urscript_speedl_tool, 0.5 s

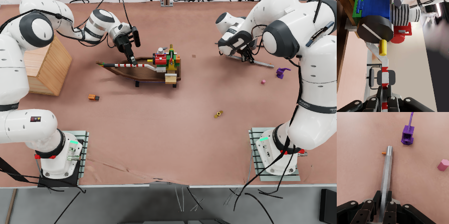R 493 1008 735, 68 71 -20, -28 0 -96, 16. L -168 849 600, 48 -1 -88, 1 -100 2, 12. Camera 1027, 0 93 37, 100 0 0

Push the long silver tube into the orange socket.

speedl(in_tool([0.037, 0.019, -0.151, -0.03, -0.13, -0.16]), a=5) # right
rq_move(255) # right
speedl(in_tool([0.000, 0.000, 0.000, 0.00, 0.00, 0.00]), a=5) # left
rq_move(255) # left
